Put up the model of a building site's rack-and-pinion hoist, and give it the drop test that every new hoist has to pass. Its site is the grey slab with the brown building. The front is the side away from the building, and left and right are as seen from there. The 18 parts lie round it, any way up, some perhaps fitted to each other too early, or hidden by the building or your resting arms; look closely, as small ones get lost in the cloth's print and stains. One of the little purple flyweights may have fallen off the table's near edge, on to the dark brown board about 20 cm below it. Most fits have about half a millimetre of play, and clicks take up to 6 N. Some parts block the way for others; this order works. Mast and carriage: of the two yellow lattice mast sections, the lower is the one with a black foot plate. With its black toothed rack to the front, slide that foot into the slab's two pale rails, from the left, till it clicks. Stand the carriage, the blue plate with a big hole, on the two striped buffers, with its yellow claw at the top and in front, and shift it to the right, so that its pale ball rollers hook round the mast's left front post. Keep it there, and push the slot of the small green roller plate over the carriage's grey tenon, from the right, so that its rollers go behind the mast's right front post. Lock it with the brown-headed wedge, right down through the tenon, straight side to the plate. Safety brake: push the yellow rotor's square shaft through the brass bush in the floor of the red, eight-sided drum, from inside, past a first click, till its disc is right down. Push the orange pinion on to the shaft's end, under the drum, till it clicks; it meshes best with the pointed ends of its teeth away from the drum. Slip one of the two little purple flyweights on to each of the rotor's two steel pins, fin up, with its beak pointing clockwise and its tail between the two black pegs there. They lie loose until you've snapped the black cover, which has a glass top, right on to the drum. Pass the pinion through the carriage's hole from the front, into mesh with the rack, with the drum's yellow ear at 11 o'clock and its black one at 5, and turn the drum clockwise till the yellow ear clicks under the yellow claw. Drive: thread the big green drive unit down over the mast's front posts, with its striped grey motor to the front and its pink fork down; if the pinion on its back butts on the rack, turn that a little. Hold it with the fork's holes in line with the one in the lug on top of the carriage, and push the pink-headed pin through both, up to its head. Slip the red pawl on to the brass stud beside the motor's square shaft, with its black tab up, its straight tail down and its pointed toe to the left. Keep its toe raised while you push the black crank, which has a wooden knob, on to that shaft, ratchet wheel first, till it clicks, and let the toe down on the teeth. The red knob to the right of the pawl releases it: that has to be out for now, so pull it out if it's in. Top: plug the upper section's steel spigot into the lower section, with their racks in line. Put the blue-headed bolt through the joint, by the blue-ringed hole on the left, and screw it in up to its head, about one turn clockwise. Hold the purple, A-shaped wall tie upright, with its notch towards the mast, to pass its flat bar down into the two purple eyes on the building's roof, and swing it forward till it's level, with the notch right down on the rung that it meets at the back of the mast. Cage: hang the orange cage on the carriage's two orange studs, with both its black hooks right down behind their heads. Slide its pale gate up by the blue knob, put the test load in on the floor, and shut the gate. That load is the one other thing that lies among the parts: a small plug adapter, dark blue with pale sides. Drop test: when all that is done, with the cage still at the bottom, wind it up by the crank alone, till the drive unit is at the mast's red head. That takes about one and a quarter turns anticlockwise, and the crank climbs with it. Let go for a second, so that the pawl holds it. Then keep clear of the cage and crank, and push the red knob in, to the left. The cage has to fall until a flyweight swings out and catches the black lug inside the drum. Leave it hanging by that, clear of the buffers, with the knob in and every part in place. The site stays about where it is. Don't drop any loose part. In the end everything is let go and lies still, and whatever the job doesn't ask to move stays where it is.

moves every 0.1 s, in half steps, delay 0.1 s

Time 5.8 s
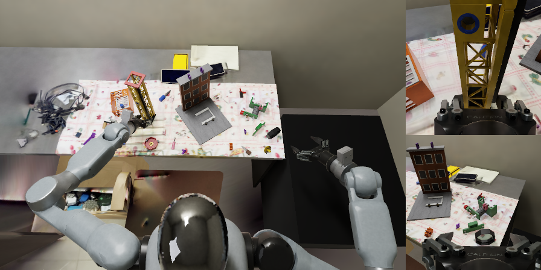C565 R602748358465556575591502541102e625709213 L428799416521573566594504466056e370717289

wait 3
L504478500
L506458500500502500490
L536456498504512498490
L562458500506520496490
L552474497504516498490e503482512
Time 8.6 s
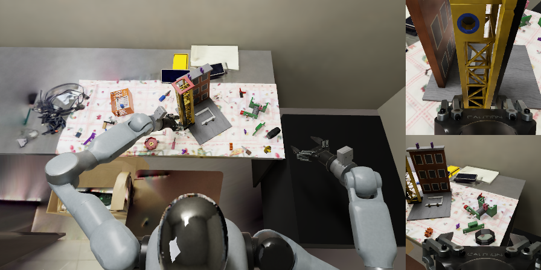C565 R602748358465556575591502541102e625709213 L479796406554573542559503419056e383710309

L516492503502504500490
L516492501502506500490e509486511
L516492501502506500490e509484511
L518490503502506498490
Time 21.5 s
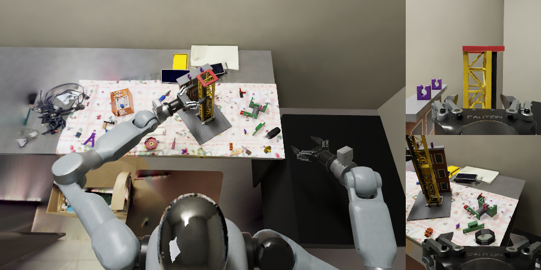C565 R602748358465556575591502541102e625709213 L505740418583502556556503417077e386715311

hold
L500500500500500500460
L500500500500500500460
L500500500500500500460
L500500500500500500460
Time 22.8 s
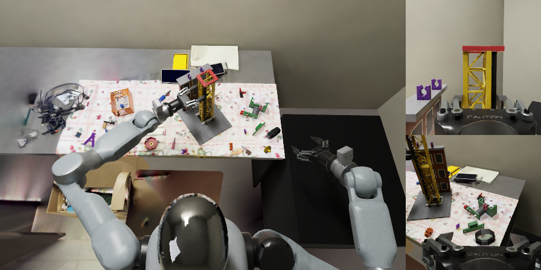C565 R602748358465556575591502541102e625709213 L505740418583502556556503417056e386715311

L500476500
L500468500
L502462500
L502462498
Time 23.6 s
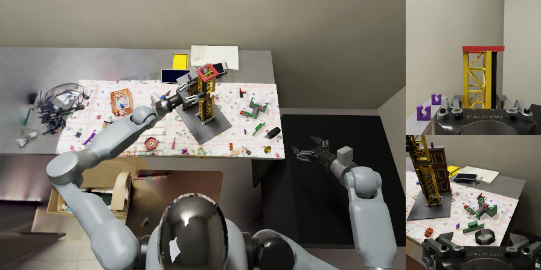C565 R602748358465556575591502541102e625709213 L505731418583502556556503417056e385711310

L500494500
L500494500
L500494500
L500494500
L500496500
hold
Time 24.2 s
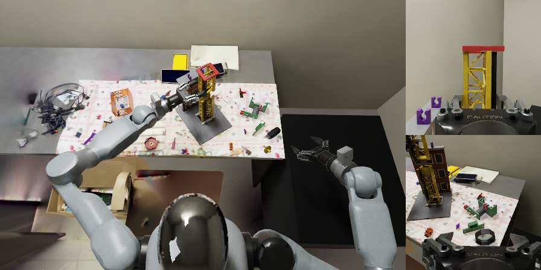C565 R602748358465556575591502541102e625709213 L505730418583502556556503417056e384710310

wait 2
L477490481499500508490
L456482465495502514490
L445476458493502514490
L474492470495502508490
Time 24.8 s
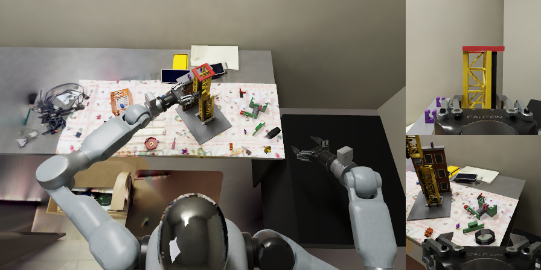C565 R602748358465556575591502541102e625709213 L498727414583509556556504417056e379706305

L474498468495502512490
L457504459489504519490
L443494460491502521490
L447510459489502523490
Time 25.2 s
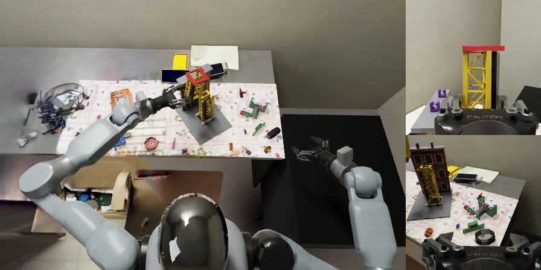C565 R602748358465556575591502541102e625709213 L490725407582521554554505416056e372700297

L449522457486504527490
L458520473489504521490
L461528481491502521490
L455550479486502527490
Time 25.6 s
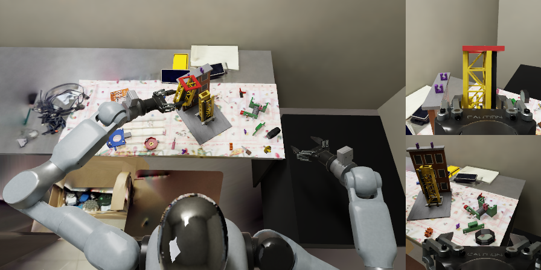C565 R602748358465556575591502541102e625709213 L480729400578538549551507414056e368695290

L465534486489502519490
L472538496491502519490
L464562498488502525490
L470550500489502521490
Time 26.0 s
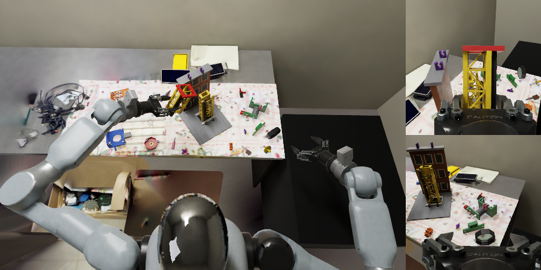C565 R602748358465556575591502541102e625709213 L473738397572554544548508413056e368692290

L472550506489502521490
L471562510487502523490
L473558510489500521490
L471558512489500521490
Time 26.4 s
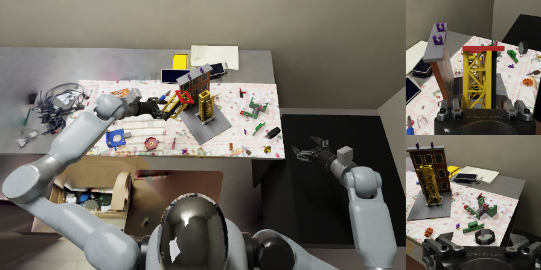C565 R602748358465556575591502541102e625709213 L468749398563568538545508411056e371690294

L469562516487502523490e529472538
L469564518487502523490e531468540
L465562520489500523490
L465566522487500523490
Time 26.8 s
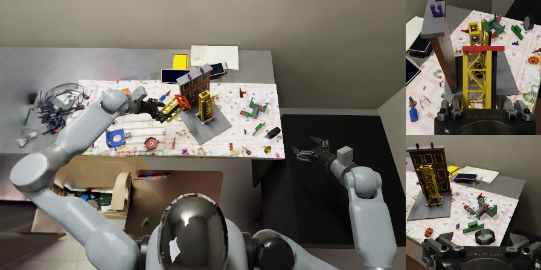C565 R602748358465556575591502541102e625709213 L462761401552579531542508410056e376686301

L467562522489502523490
L464562524489502523490e549474547
L460564525488500525490e557472550
L460556525488500525490
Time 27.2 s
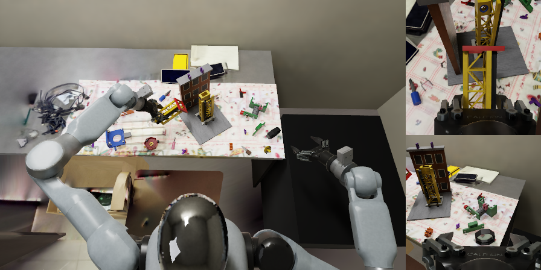C565 R602748358465556575591502541102e625709213 L457773405540589524539507408056e385683310

L456552525488500525490
L448556528488500525490
L454550525489500523490
L450542525489500523490e567494540
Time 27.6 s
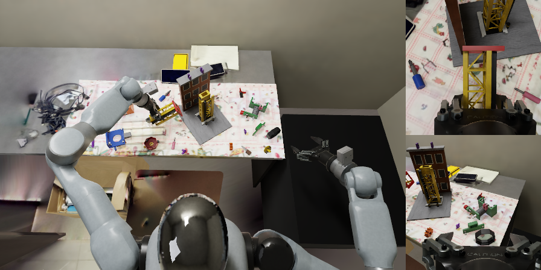C565 R602748358465556575591502541102e625709213 L449784409524596515536505407056e397681320

L447536522489500523490e571494539
L447532522491500523490
L465518516495498514490
L469514510497500512490
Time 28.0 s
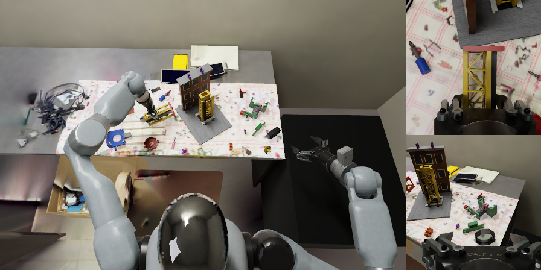C565 R602748358465556575591502541102e625709213 L442791413511599508535503406056e409682327

L466512508495500512490
L468514506495500512490
L474512506497500510490
L476508506497500508490
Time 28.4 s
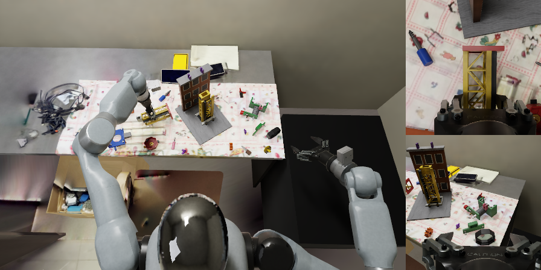C565 R602748358465556575591502541102e625709213 L437793414504600505534503406056e414684329

L478508503497500508490e525502510
L478508505499498508490e525500508
L478506505499500508490
L480504505499500508490
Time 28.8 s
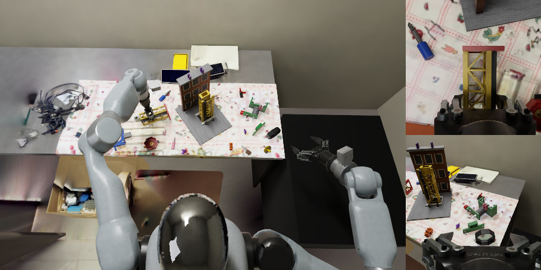C565 R602748358465556575591502541102e625709213 L434794414500600503533502406056e418685331

L486504501
L490502499
L492502499
L492502501
L492502501
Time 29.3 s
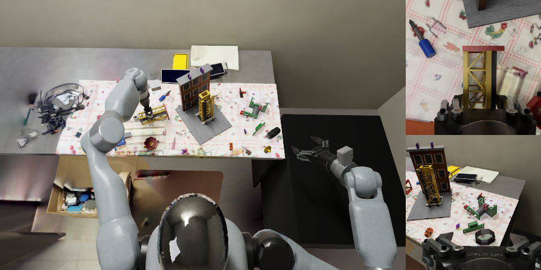C565 R602748358465556575591502541102e625709213 L432795415498600502533503406056e419686332

L496502500
hold
hold
L496500498
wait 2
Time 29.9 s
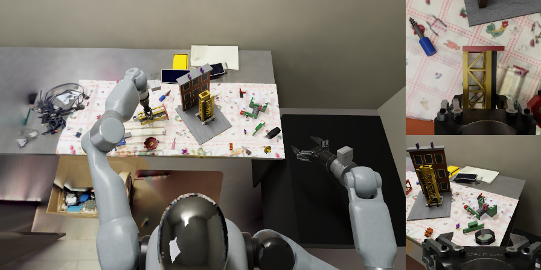C565 R602748358465556575591502541102e625709213 L432795415497600502533503406056e420686332

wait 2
L498506500
L498512500
L500510500
L500510500
L500512502
L502510500
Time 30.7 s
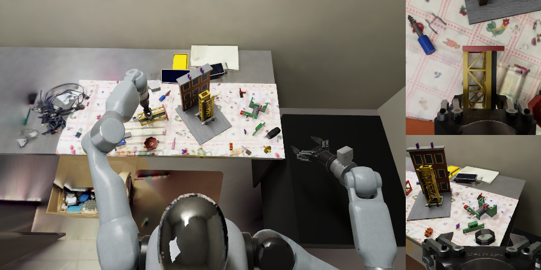C565 R602748358465556575591502541102e625709213 L431797415497600502533503406056e420687332

L502504502
L504502502
hold
hold
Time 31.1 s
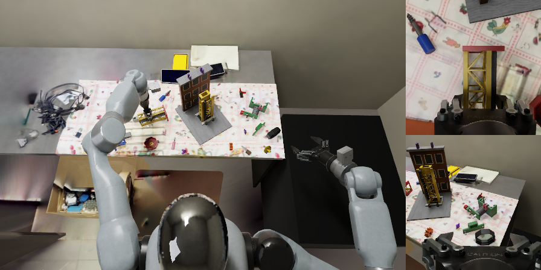C565 R602748358465556575591502541102e625709213 L431798415497600502533503406056e420687332

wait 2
L502500500500500498514
L500498502500500500512
L500498500500500500510
hold
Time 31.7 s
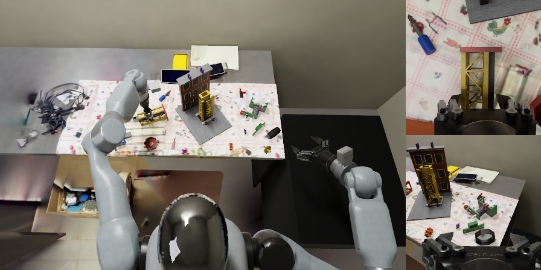C565 R602748358465556575591502541102e625709213 L431798415497600502533503406065e420688332

hold
hold
hold
L498472500
L498442500
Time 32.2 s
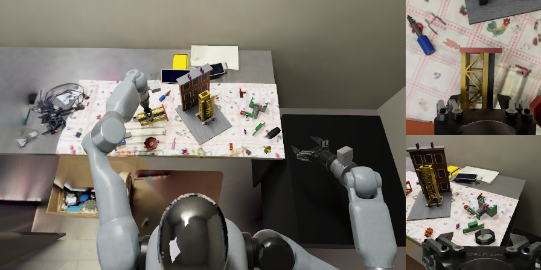C565 R602748358465556575591502541102e625709213 L432797415497600502533503406066e420687332

L492436495498506496500
L485454483494512494500
L470476472493520486500
L468482466495526478500
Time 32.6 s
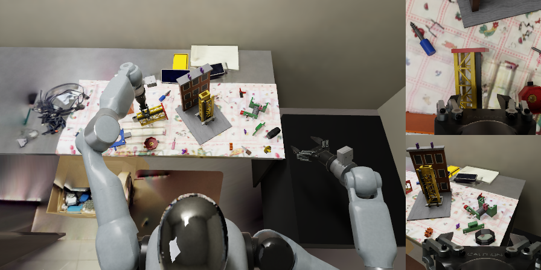C565 R602748358465556575591502541102e625709213 L430786412502600499526499404066e416681329

L457486461502520474500
L465484462510516471500
L471484460520506471500
L477488461526498472500
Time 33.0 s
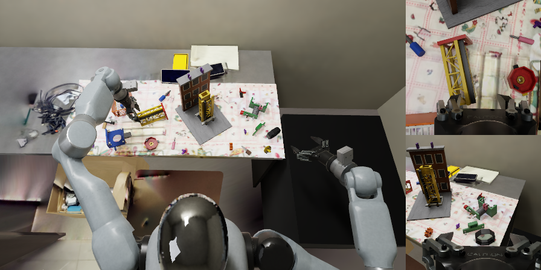C565 R602748358465556575591502541102e625709213 L421782406520598503513501401066e400678320

L483490457526492476500
L485494461527488482500
L488494463529486488500
L488496463530482492500
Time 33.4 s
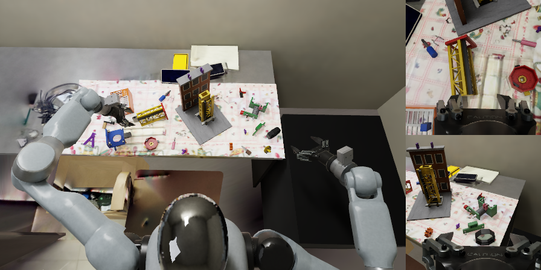C565 R602748358465556575591502541102e625709213 L416779401533590527522521405066e379674300

L492498464530482498500
L494498466528482502500
L496498468528482506500
L494498470529482508500
